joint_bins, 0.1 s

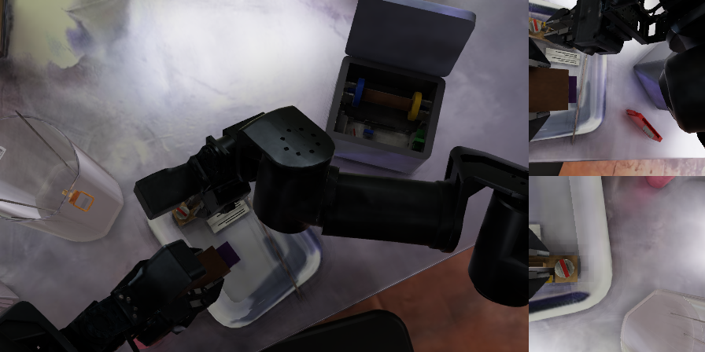R joints -38 -11 70 -86 18 45 65, 376 78 45, -11 37 -92, 97 24 -1, 14. L joints -1 56 -28 -150 39 67 -14, 265 93 173, 23 -59 -77, -93 -37 0, 37. Camera 206 25 1006, 19 -5 -98, -26 -97 0

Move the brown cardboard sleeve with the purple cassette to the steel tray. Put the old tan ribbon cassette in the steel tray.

128 128 128 128 127 128 127 32 123 129 123 129 130 126 129 0
